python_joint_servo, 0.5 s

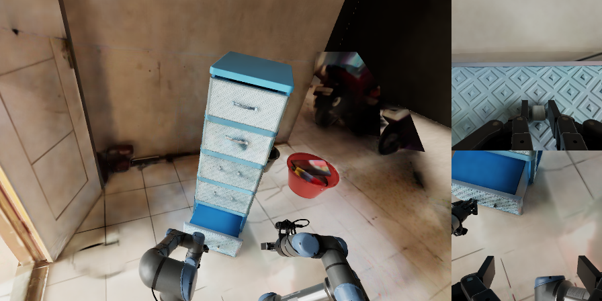R joints -1 -51 -78 -141 62 88, 257 -256 578, 48 0 -88, 0 -100 0, 87. L joints -106 -112 -107 -178 -90 -1, 559 36 83, 77 -21 -60, 27 96 0, 23. Camera -272 144 1465, 81 -14 -57, -5 -98 17
right.servo_j([-0.020, -0.882, -1.364, -2.453, 1.079, 1.529])
right.gripper.move(0.087)
left.servo_j([-1.846, -1.959, -1.871, -3.098, -1.568, -0.009])
left.gripper.move(0.023)

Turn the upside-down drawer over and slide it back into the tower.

left.servo_j([-1.849, -1.966, -1.863, -3.101, -1.577, -0.015])
left.gripper.move(0.000)
